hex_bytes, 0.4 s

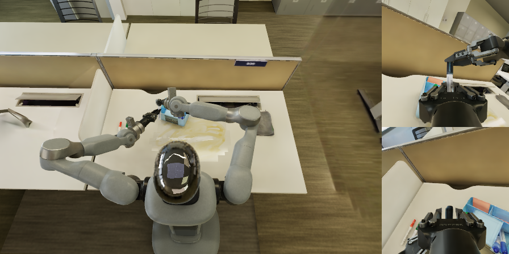R -206 1046 763, -46 66 59, 89 34 32, 35. L -209 1092 726, 54 24 81, 81 -40 -42, 15. Camera 1301, 0 88 48, 100 0 0

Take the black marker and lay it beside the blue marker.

8238107EF808808806A57800800800800800800FFF
